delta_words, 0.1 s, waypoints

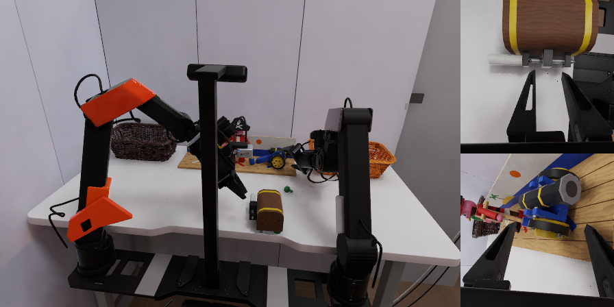R 220 456 985, -47 33 82, 56 83 -1, 75. L 38 428 693, 63 77 -6, -4 -4 -100, 27. Camera 520, 0 41 91, 100 -1 0

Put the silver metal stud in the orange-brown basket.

R tipaway 0 open 1 L right 14 down 25 near 3 tipaway 0 close 1
